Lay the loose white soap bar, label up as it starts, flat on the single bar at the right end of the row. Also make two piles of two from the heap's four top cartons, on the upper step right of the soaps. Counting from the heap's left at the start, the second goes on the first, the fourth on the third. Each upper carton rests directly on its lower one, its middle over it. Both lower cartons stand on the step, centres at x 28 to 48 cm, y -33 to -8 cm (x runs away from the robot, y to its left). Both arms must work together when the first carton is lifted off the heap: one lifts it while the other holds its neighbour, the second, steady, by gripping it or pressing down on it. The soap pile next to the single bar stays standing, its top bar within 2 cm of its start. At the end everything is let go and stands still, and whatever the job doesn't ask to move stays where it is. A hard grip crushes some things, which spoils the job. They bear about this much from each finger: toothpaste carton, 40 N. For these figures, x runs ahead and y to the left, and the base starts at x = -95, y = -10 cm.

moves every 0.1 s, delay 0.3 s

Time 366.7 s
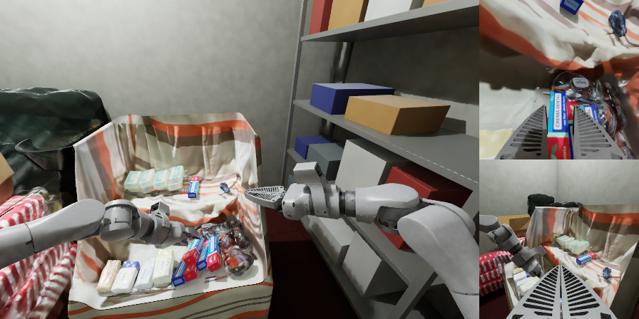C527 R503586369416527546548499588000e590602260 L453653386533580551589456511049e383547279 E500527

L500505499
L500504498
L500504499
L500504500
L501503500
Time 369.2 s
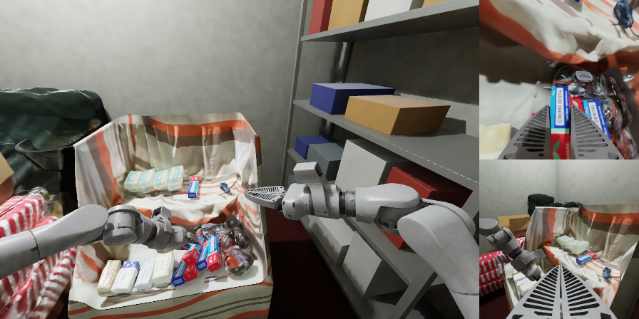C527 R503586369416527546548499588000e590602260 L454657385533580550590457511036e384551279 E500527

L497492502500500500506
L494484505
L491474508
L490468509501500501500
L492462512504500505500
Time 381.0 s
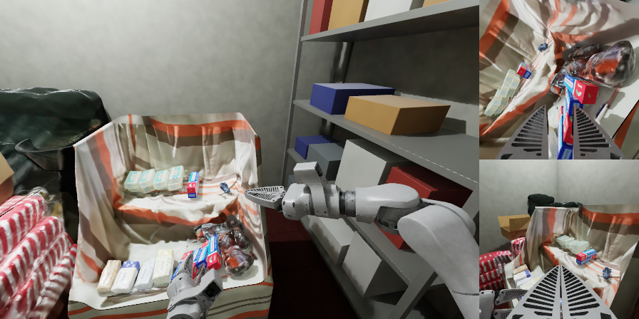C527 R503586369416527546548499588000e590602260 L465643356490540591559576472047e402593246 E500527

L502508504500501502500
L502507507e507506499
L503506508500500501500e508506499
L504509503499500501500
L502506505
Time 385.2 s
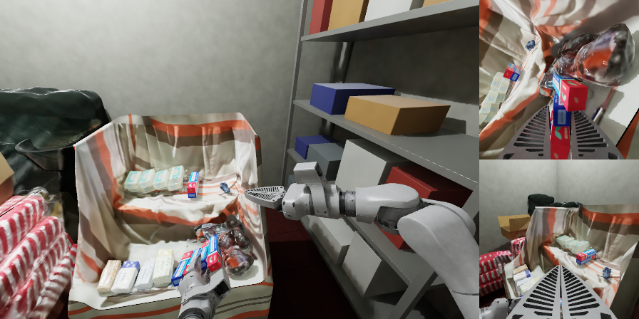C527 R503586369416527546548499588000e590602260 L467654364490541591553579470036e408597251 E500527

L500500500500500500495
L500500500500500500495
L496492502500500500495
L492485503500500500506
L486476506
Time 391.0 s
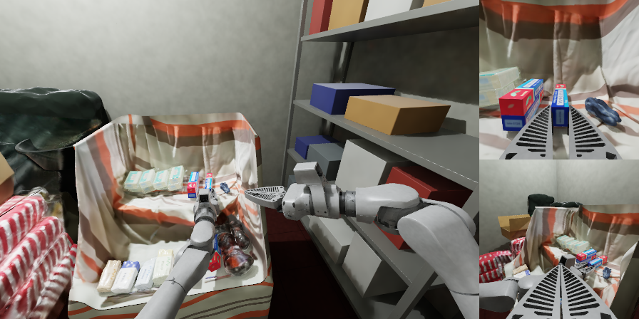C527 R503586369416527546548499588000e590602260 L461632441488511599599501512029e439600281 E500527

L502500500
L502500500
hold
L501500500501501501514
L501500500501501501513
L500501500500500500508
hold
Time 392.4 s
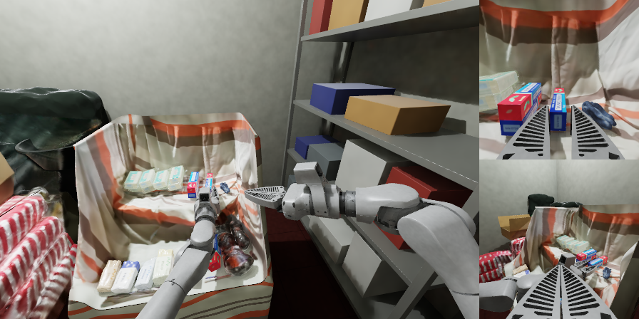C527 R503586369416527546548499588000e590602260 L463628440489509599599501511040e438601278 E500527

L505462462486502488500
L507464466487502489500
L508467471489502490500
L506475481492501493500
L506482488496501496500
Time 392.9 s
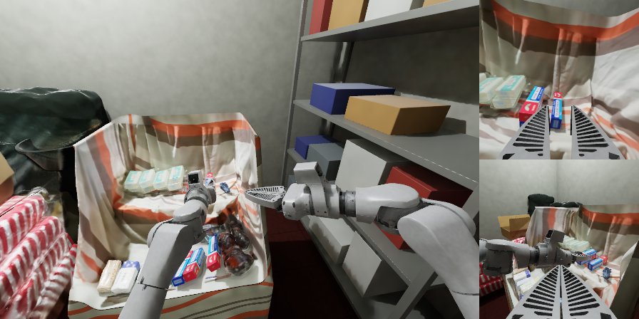C527 R503586369416527546548499588000e590602260 L463610423494530595599488510040e437605267 E500527

L505492494498501498500
L502498498
hold
hold
hold
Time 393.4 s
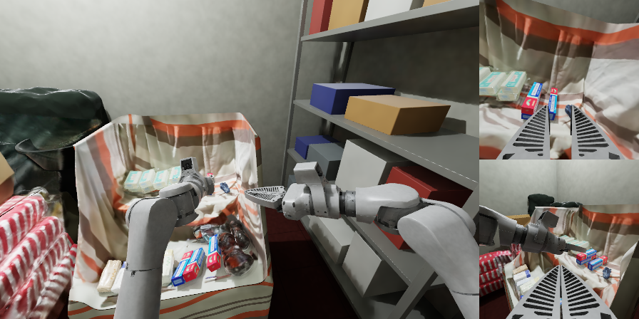C527 R503586369416527546548499588000e590602260 L464601416498540592598481510040e444605270 E500527

hold
hold
hold
L502498501501501499500e498500499
L507492502503502499500e491500499
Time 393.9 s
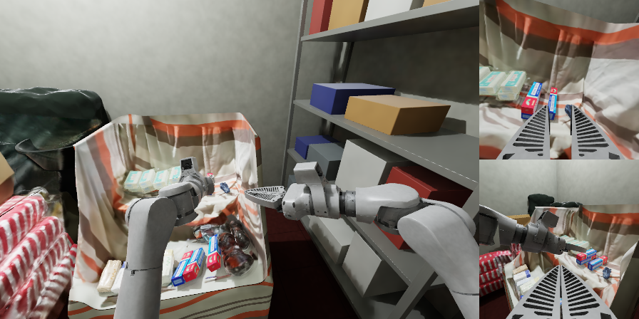C527 R503586369416527546548499588000e590602260 L465601416498540592598481510040e444605270 E500527

L514485502505504500500e482499499
L519483501507505500500e472497498
L524483498508507499500e464495496
L527489493506508498500e458492495
L528497487504508496500e454488495
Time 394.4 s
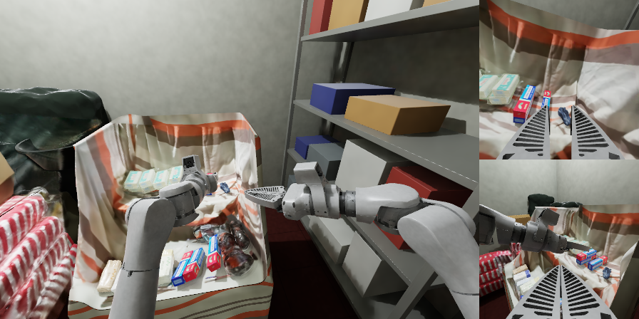C527 R503586369416527546548499588000e590602260 L470596417503535593598478505040e439604270 E500527

L526508482501508495500e451484493
L521522476497507494500e450479493
L513535471493506494500e450474493
L503547468489503494500e452470492
L491557466486500495500e456468493
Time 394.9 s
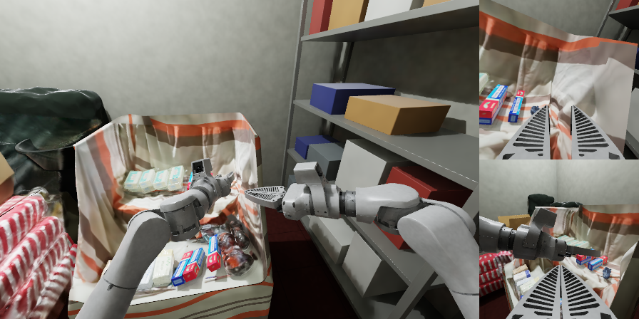C527 R503586369416527546548499588000e590602260 L487595410521528593594469488040e418599268 E500527

L479562465484497496500e461466493
L468565464482494497500e465465494
L461562465482492499500e471466495
L458555468484492500500e476469496
L460546471487492501500e481473496
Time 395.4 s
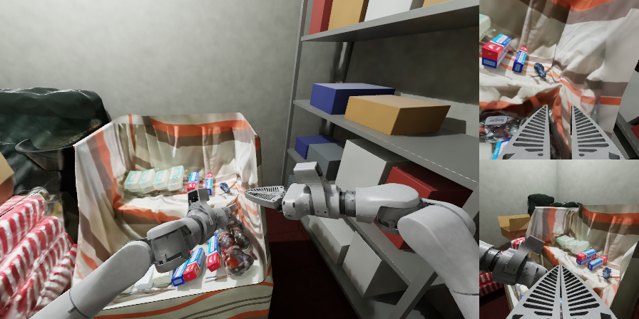C527 R503586369416527546548499588000e590602260 L487621392529547583589455495040e397584266 E500527

L466536477490493502500e487480497
L478521486494495501500e493488499
L490508495498498500500e497495499
L496503498
L498502499
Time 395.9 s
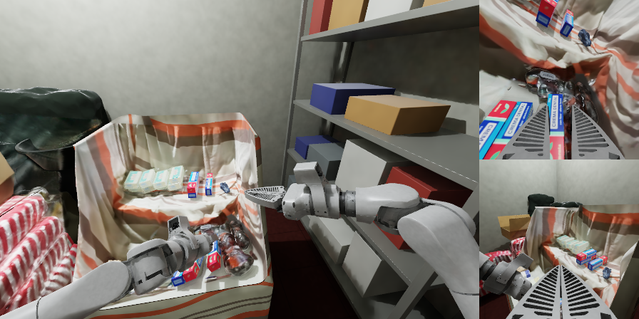C527 R503586369416527546548499588000e590602260 L471644378519566573588456516040e388572264 E500527

hold
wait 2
L501502501500500500507
L502504502500500500507
L503505502500501500505
L504504503
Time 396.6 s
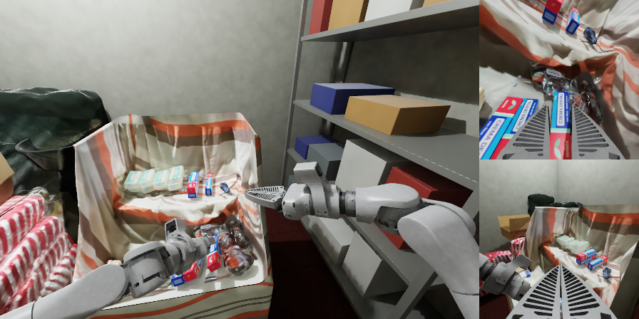C527 R503586369416527546548499588000e590602260 L469646377519567572588456517042e387571264 E500527

L503504502
L503504502500502500500
L503503502
L502504501
L503504499
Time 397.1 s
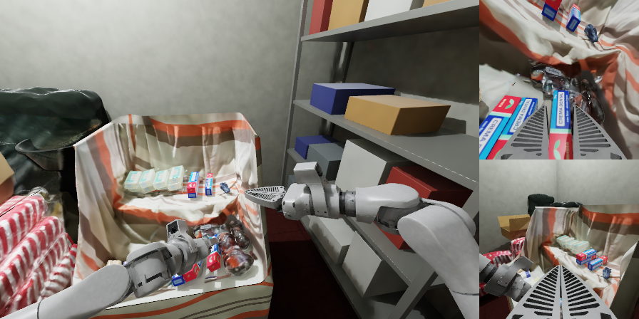C527 R503586369416527546548499588000e590602260 L470648378520567572588456517047e388572264 E500527

L503504499
L502503500
L501503501
L502503501
L502503500
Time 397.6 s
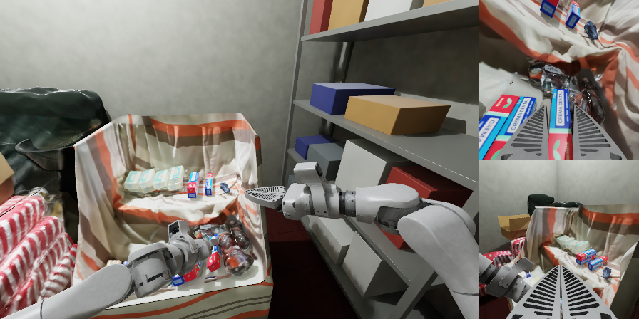C527 R503586369416527546548499588000e590602260 L471649378521567571588455517047e388572265 E500527

L502502500e500498504
L502503500e500497504
L499500504
L499501503
L500501502
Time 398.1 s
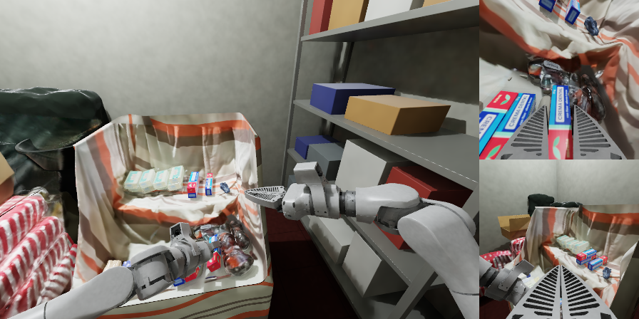C527 R503586369416527546548499588000e590602260 L473651377521567571588456516047e389573265 E500527

L501501501
hold
hold
L499500502
L499500502
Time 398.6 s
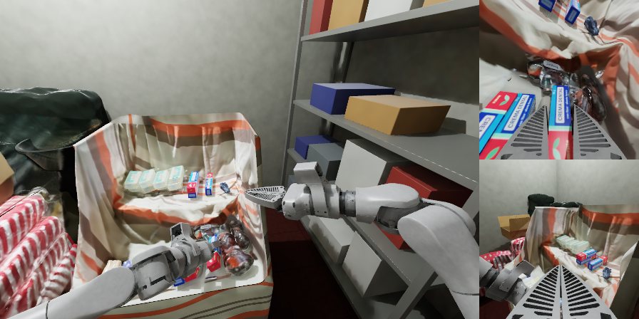C527 R503586369416527546548499588000e590602260 L473652378521567571588456516047e389573266 E500527

hold
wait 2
L500500500501500500495
L500500500500500500495
L500502499500500500492
L501502499500500500492
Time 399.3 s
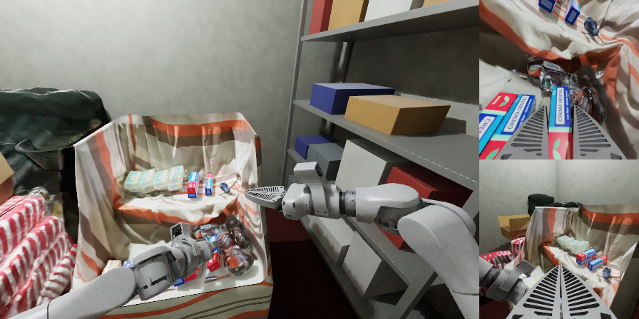C527 R503586369416527546548499588000e590602260 L473651378521567572588456516046e389573266 E500527

L501501499500500500492
L500501499500500500492
L500501499500500500495
L500501499500500500495
L497492499500500500506
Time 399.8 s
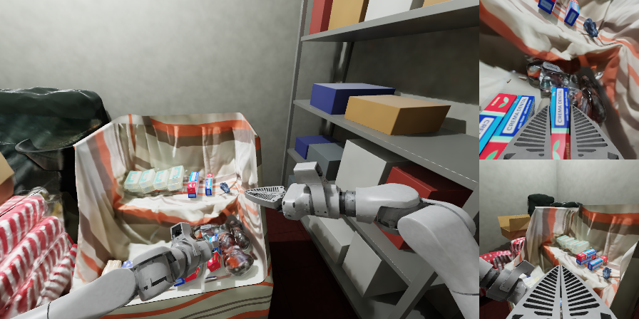C527 R503586369416527546548499588000e590602260 L473651378521566572588456516035e389573266 E500527

L493484500
L490475502
L489471503
L491471508501501505500
L494472514502501508500
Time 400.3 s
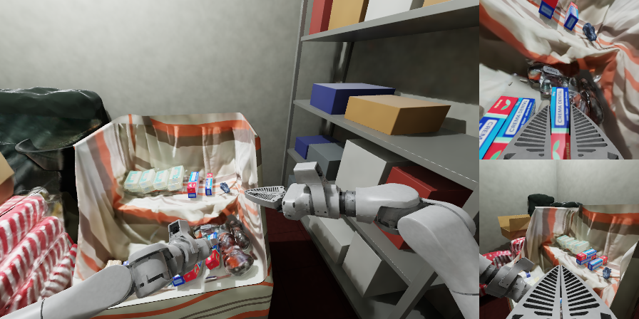C527 R503586369416527546548499588000e590602260 L471647379521566572588455516035e388571266 E500527

L499476514502501506500
L502483510501501504500e501493513
L503492505e500494508
L500492505
L500497502
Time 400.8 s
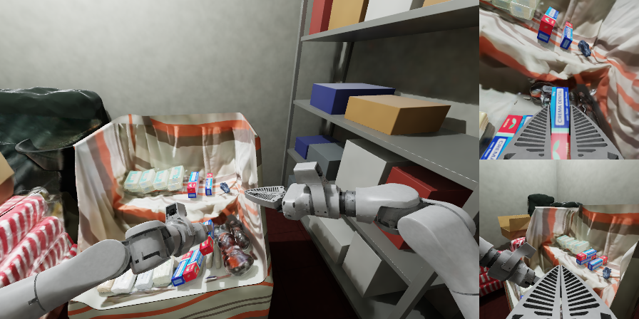C527 R503586369416527546548499588000e590602260 L467636383515567573592463515035e386566269 E500527

L500498501
L500498501
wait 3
L499497505501500500500e500499500
L495490521505500501500e502503503
L490481543509500503500e507509509
L485471562512499505500e512513515
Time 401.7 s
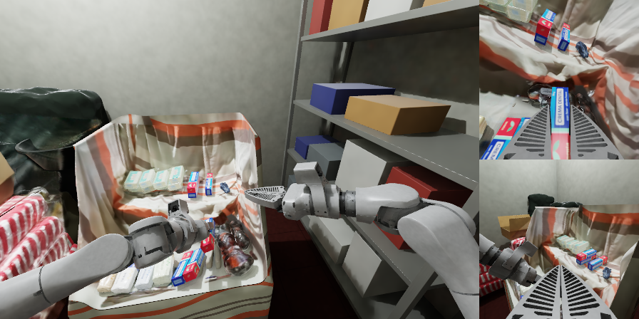C527 R503586369416527546548499588000e590602260 L468634384515567573592464515035e387565272 E500527

L481464573514498506500e517516521
L478460579514498507500e522517526
L477463580512497508500e527516531
L478467577509497509500e532513536
L482473571506497509500e536508539
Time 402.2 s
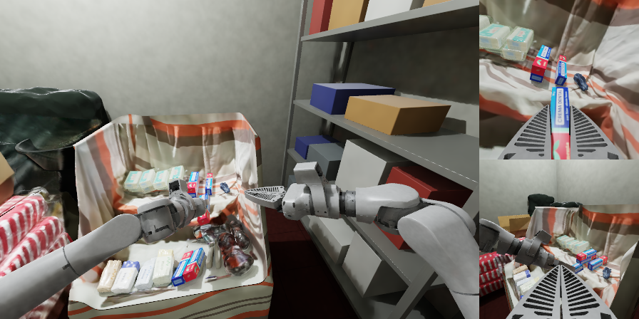C527 R503586369416527546548499588000e590602260 L460622410508553584595470511035e392570278 E500527

L488483563502498508500e539503540
L497493553498499508500e541498540
L507501542495500507500e542494539
L517508531492502506500e541490535
L523513521491503506500e539487531
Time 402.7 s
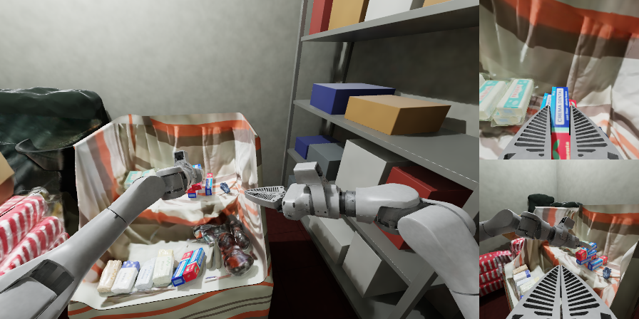C527 R503586369416527546548499588000e590602259 L448610446495544590598485513035e408574296 E500527

L527515512490504505500e535485526
L526513506491504504500e529486520
L523510502493503503500e522488514
L516506500496502502500e513493508
L507502500e505497503
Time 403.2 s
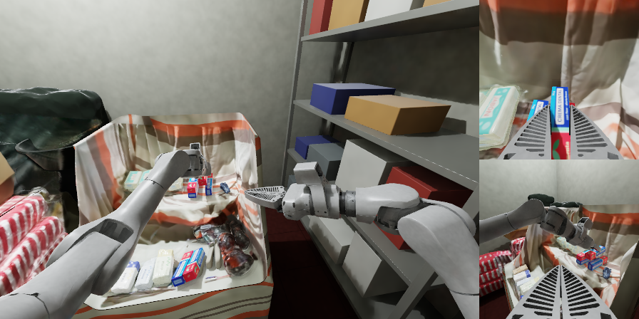C527 R503586369416527546548499588000e590602259 L455616458491556583599499511035e426569311 E500527

hold
hold
hold
hold
hold
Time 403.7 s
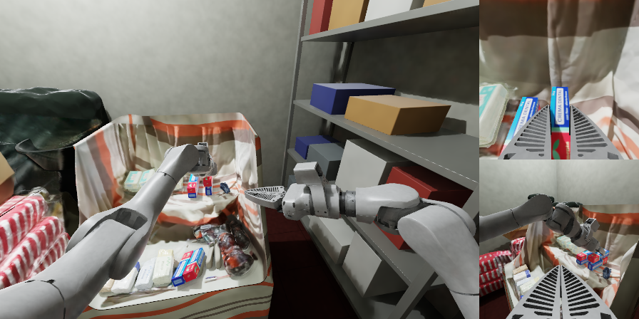C527 R503586369416527546548499588000e590602259 L460618458492560580600501509035e431566314 E500527

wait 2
L500501500
L500502500
L500503500
L500503500
L500503500
L500503501
L500503501
L500502501
L500502501500500499500
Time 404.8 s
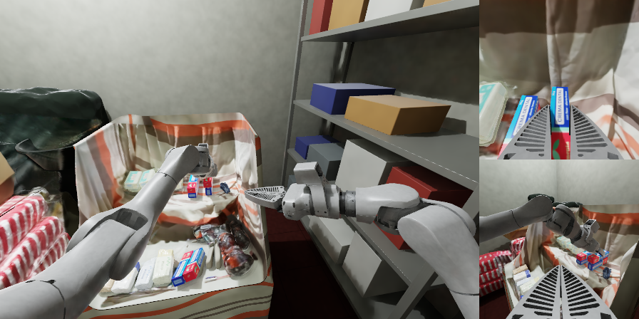C527 R503586369416527546548499588000e590602259 L460619458492560580600502509035e432566314 E500527

L500503500
L500502501
L499501501
L499502501
hold
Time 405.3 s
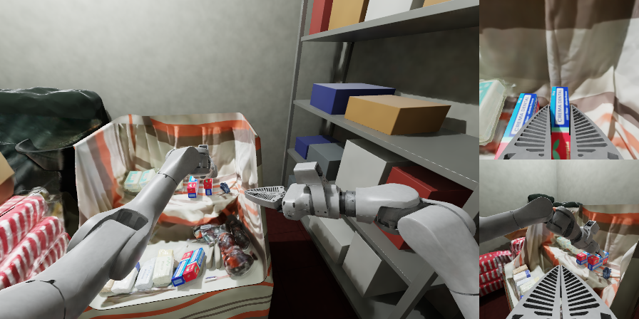C527 R503586369416527546548499588000e590602259 L460621458492560579600502508035e432566314 E500527

hold
hold
hold
L499500500500500500514
L500500500500500500513
L500500500500500500508
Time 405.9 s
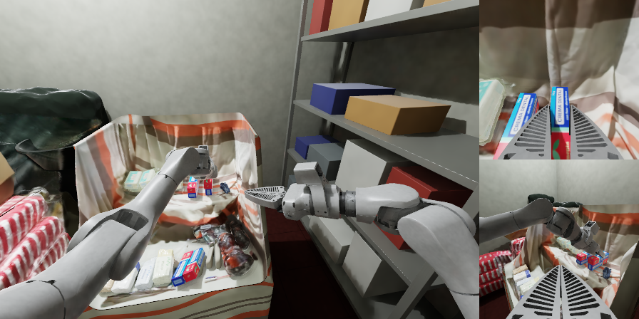C527 R503586369416527546548499588000e590602259 L460621458492560580600501508035e432566314 E500527

hold
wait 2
L501489492
L502477483
L503470474
L503467470
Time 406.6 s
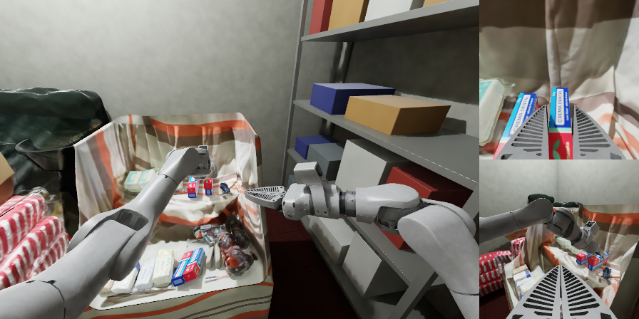C527 R503586369416527546548499588000e590602259 L460620458492560580600501509046e432567314 E500527

L504464469
L507463468
L507479480
L507495493
L503502498
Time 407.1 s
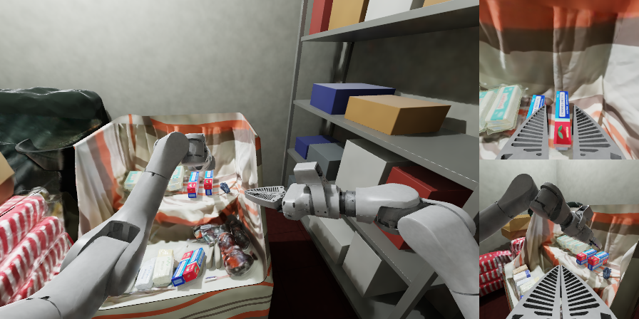C527 R503586369416527546548499588000e590602259 L460603445491560580600501510046e430573309 E500527

L502501498
L502501498
L502500499
hold
hold
hold
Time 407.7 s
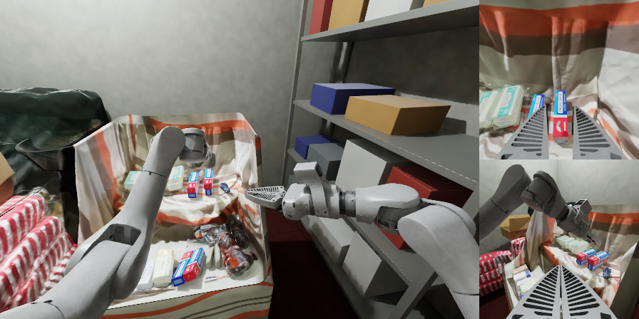C527 R503586369416527546548499588000e590602259 L461599442492560580600502509046e431575308 E500527

hold
hold
hold
hold
hold
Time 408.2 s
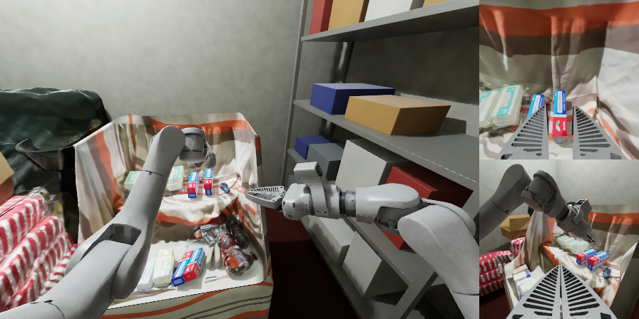C527 R503586369416527546548499588000e590602259 L461599442492560580600501509046e431575308 E500527

hold
hold
hold
hold
hold
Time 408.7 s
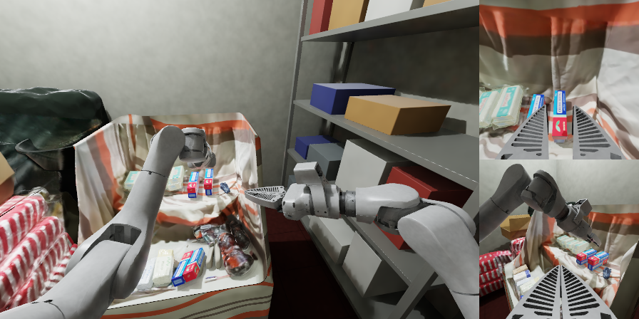C527 R503586369416527546548499588000e590602259 L461599442492560580600501509046e431575308 E500527

hold
hold
hold
hold
hold
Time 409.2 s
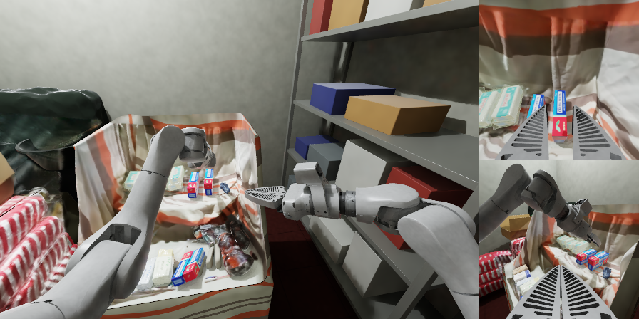C527 R503586369416527546548499588000e590602259 L461599442492560580600501509046e431575308 E500527

done
